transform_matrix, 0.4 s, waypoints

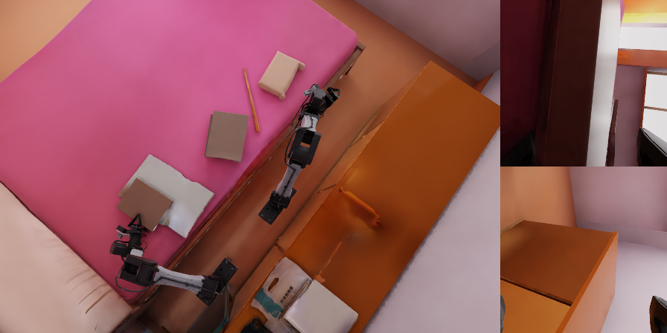R 103 -801 436, -21 -88 -44, -10 -42 90, 98. L 509 263 245, 54 -79 -27, 16 -22 96, 67. Camera 56 -87 1728, 12 -15 -98, -79 -62 0
right matrix: 0.972 -0.100 -0.212 0.103 -0.234 -0.424 -0.875 -0.801 -0.003 0.900 -0.435 0.436; gripper: 0.098
left matrix: 0.825 0.160 0.542 0.509 0.565 -0.222 -0.795 0.263 -0.007 0.962 -0.273 0.245; gripper: 0.067

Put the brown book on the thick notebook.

right matrix: 0.972 -0.100 -0.212 0.103 -0.234 -0.423 -0.875 -0.801 -0.002 0.900 -0.435 0.436
left matrix: 0.811 0.187 0.554 0.514 0.585 -0.233 -0.777 0.258 -0.016 0.954 -0.298 0.240
